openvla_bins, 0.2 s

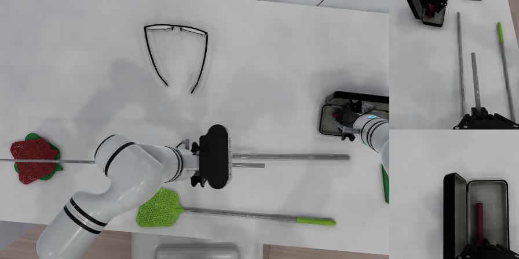R 341 -31 835, 4 -22 98, -11 97 22, 12. L 29 75 774, 37 10 92, -2 99 -10, 9. Camera 860, -2 5 -100

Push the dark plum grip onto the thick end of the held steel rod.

129 128 127 128 128 128 0 128 128 128 128 128 128 0
